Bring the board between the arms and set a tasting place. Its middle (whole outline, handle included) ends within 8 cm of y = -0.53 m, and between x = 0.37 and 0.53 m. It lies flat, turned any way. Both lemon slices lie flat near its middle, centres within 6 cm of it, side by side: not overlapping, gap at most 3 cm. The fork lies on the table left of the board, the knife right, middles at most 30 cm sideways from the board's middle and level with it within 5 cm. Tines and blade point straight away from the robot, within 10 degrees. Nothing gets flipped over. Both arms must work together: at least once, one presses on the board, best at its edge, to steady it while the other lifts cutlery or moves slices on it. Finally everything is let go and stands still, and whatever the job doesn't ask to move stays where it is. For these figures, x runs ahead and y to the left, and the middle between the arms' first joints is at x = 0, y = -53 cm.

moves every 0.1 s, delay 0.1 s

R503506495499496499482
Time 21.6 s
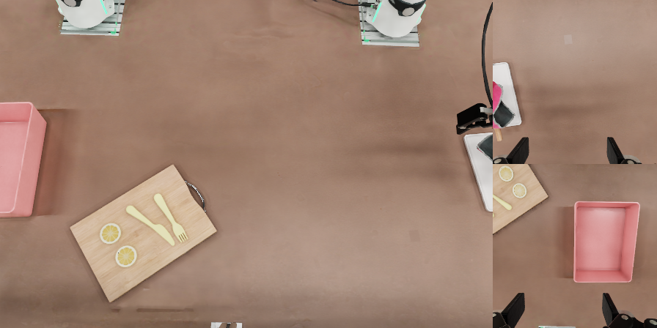C571 R362645336497600509400497496088e369596446 L627674331497600508400497504088e631596445

R506513491498492498482
R514531477495480496466
R523547465493470494482
R532563454490460492466
R538573449489455491481
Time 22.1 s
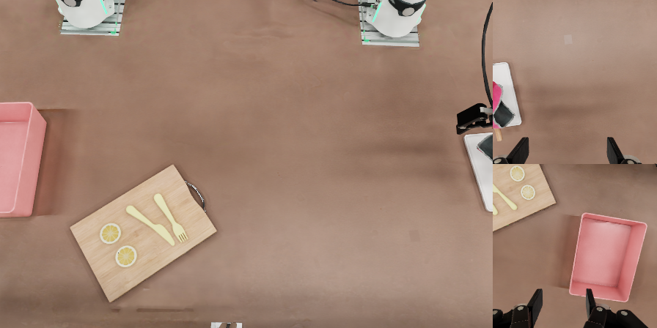C571 R363651331498600505402499481054e370597446 L627674331497600508400497504088e631596445

R539577447487452492465
R539576446486451494481
R538574446485451495466
R539572446484451496482
R538571445483452498484
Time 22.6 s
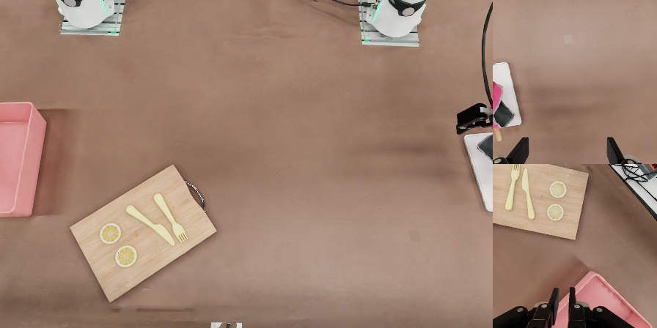C571 R378683309507599489435496424008e370602436 L627674331497600508400497504088e631596445

R537571444482452499500
R536571443481452500500
R536571442480453501500
R536571440479454503500
R536569437477454504500
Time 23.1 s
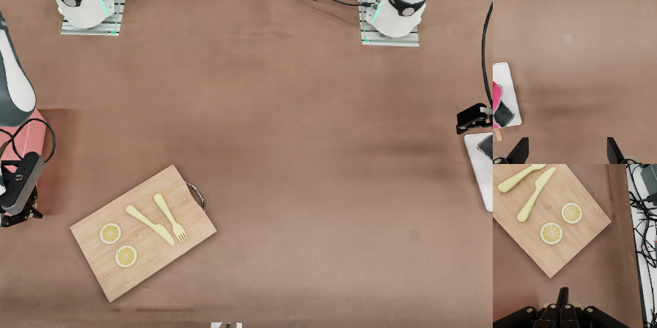C571 R391712290516595474493475403000e370613421 L627674331497600508400497504088e631596445

R535564437478457505500
R532560437478460506500
R523545447482470505500
R516531456485478504500
R508513469490487502500
